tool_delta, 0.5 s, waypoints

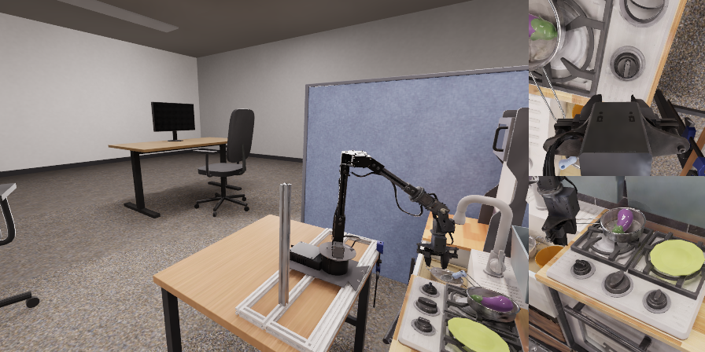R 486 401 655, 3 100 -6, -92 6 40, 30. Camera 477, 0 22 98, 100 0 0

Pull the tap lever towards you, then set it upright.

R431460473523522442499
